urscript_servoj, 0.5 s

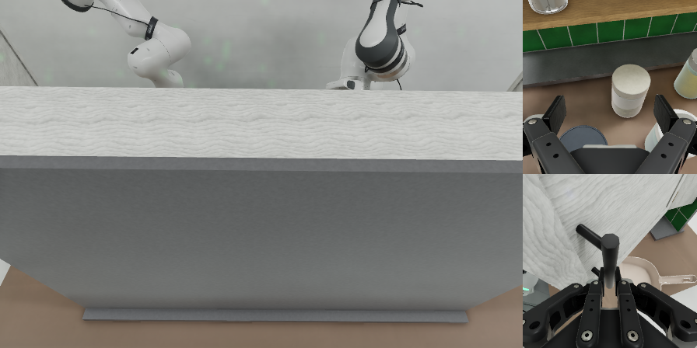R joints 49 -54 -75 -98 -3 82 -88, 374 -696 356, 26 71 -65, 94 -34 0, 16. L joints -16 -24 -5 -146 119 175 -124, 496 204 222, 85 -15 -51, -18 -98 -1, 88. Camera 1055 -30 879, -60 0 -80, -1 100 1
servoj([0.8533, -0.9450, -1.3075, -1.7056, -0.0452, 1.4298, -1.5299]) # right
rq_move(209) # right
servoj([-0.2825, -0.4147, -0.0840, -2.5534, 2.0759, 3.0484, -2.1658]) # left
rq_move(0) # left

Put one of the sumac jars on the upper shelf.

servoj([0.8658, -0.9462, -1.3120, -1.7005, -0.0354, 1.4311, -1.5235]) # right
rq_move(254) # right
servoj([-0.6510, -0.3699, 0.0019, -2.6741, 2.4481, 2.8678, -2.5681]) # left
